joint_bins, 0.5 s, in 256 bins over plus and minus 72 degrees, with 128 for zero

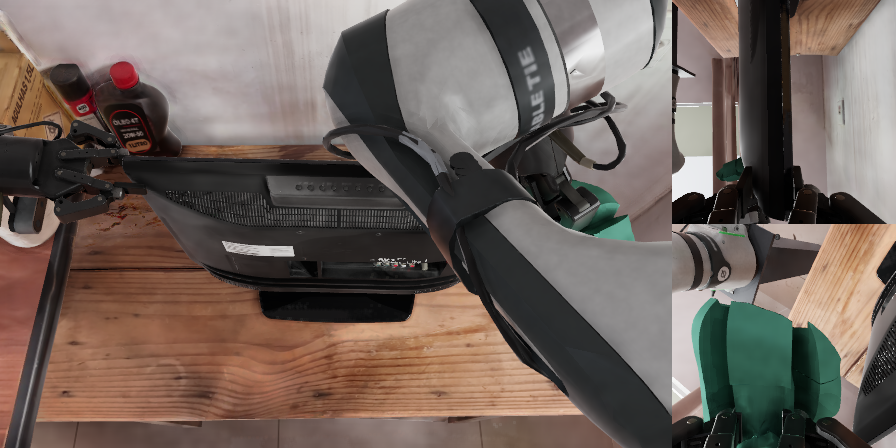R joints 0 -21 19 -128 -13 83 -99, 327 -243 487, -30 -43 -85, 82 33 -46, 30. L joints 6 15 22 -129 -64 80 -30, 450 234 379, 1 -98 -20, 100 1 2, 37. Camera 120 -20 975, 40 0 -92, -1 -100 0

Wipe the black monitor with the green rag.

144 112 133 85 101 162 104 0 128 128 128 128 128 128 128 1
